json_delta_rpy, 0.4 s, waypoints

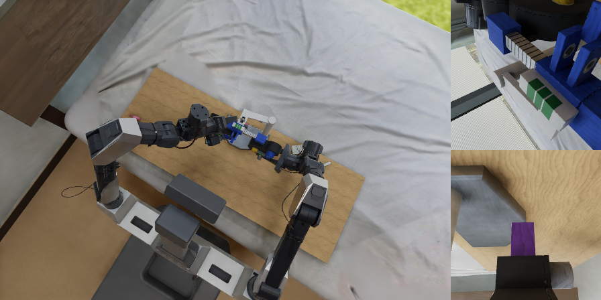R 442 -121 155, -4 89 -46, -100 -4 1, 36. L 440 55 341, 75 -48 -46, -12 59 -80, 30. Camera 148 -81 1229, 20 11 -97, 49 -87 0

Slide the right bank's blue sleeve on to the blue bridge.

{"right": {"position": {"x": -0.1, "y": 5.4, "z": -0.6}, "rotation": {"roll": -0.1, "pitch": 0.0, "yaw": 0.1}, "grip": 0.00}, "left": {"position": {"x": -0.1, "y": 0.0, "z": -0.1}, "rotation": {"roll": -0.1, "pitch": 0.0, "yaw": 0.0}, "grip": 0.31}}
